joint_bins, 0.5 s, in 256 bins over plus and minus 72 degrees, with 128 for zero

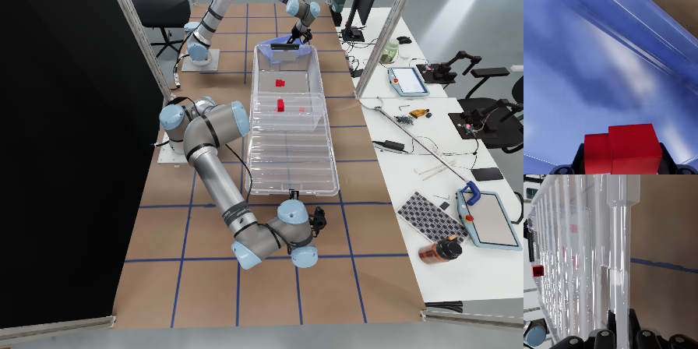R joints 32 -35 38 -37 -62 -72, 535 -747 179, 3 87 -49, -2 -49 -87, 13. L joints -79 -129 -78 -86 109 36, 606 448 55, -42 23 -88, -49 -87 1, 60. Camera 411 -1118 995, 0 49 -87, 100 -1 0

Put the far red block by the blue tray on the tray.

128 128 128 128 128 128 0 128 128 126 130 128 128 233
